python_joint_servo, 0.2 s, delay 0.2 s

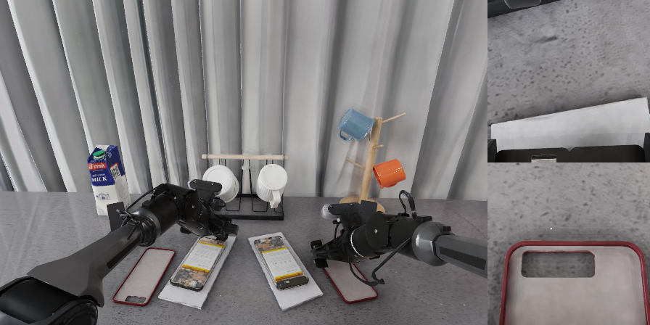R joints 8 117 -84 9 23 -12, 525 -217 31, 64 14 -75, 21 -98 1, 96. L joints -23 139 -128 3 45 -6, 588 74 48, 63 -19 -76, -29 -96 0, 66. Camera 5 -8 476, 92 0 -39, 0 -100 0
right.servo_j([0.138, 2.035, -1.458, 0.159, 0.393, -0.206])
right.gripper.move(0.096)
left.servo_j([-0.404, 2.422, -2.242, 0.052, 0.778, -0.100])
left.gripper.move(0.066)

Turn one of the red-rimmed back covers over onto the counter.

right.servo_j([0.128, 2.054, -1.401, 0.232, 0.327, -0.309])
right.gripper.move(0.092)
left.servo_j([-0.407, 2.427, -2.160, 0.067, 0.689, -0.117])
left.gripper.move(0.061)
